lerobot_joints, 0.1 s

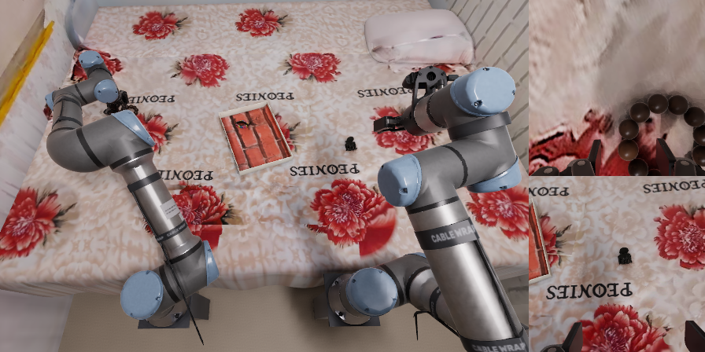R joints -73 -54 -111 -79 81 15, 375 -373 417, 46 -3 -89, -2 -100 2, 88. L joints -60 -145 -53 -69 93 -41, 783 625 30, 3 8 -100, 95 -32 0, 51. Camera -85 -23 999, 49 0 -87, -1 -100 -1
{"right_j1.pos": -73.0, "right_j2.pos": -54.3, "right_j3.pos": -111.0, "right_j4.pos": -78.5, "right_j5.pos": 81.1, "right_j6.pos": 15.3, "right_grip.pos": 100, "left_j1.pos": -59.9, "left_j2.pos": -144.9, "left_j3.pos": -53.0, "left_j4.pos": -68.6, "left_j5.pos": 93.2, "left_j6.pos": -41.3, "left_grip.pos": 59}

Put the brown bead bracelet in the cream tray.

{"right_j1.pos": -73.0, "right_j2.pos": -54.3, "right_j3.pos": -111.0, "right_j4.pos": -78.5, "right_j5.pos": 81.1, "right_j6.pos": 15.3, "right_grip.pos": 100, "left_j1.pos": -59.7, "left_j2.pos": -145.8, "left_j3.pos": -53.0, "left_j4.pos": -67.7, "left_j5.pos": 93.2, "left_j6.pos": -41.1, "left_grip.pos": 59}
